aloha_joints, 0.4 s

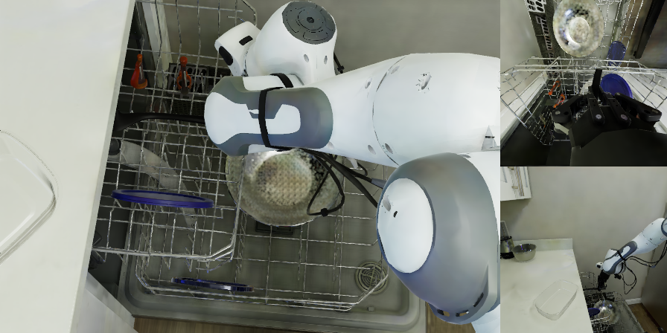R joints -13 44 27 -112 -6 157 -73, 597 193 -180, 3 27 -96, -100 7 -1, 18. Camera 146 202 852, 34 -4 -94, -1 -100 4
[-0.221, 0.775, 0.469, -1.958, -0.112, 2.743, -1.272, 0.21]

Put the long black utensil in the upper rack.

[-0.037, 0.842, 0.385, -1.790, -0.146, 2.662, -1.129, 0.00]
